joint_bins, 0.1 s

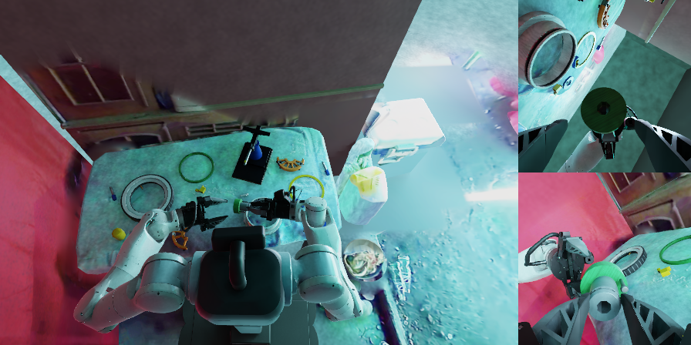R joints -103 -66 89 -113 32 41 60, 316 -30 214, 22 97 -14, 78 -26 -57, 32. L joints 107 -36 -81 -115 -168 41 28, 311 70 216, 28 -94 -17, 52 0 85, 68. Camera -169 -33 1320, 50 -3 -86, -5 -100 0

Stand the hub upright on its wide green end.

128 128 128 128 128 128 128 54 129 129 127 128 127 129 128 213
